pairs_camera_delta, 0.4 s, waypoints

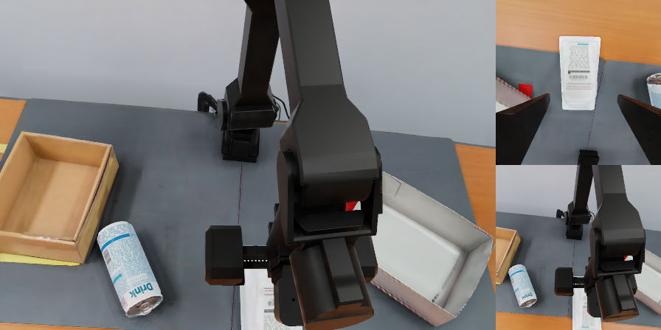R 39 138 560, -11 57 82, -99 -2 -12, 86. Camera 648, 9 -57 -82

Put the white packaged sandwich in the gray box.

position x=-1 y=+8 z=+15 rotation rx=+0.5 ry=-0.1 rz=-0.3
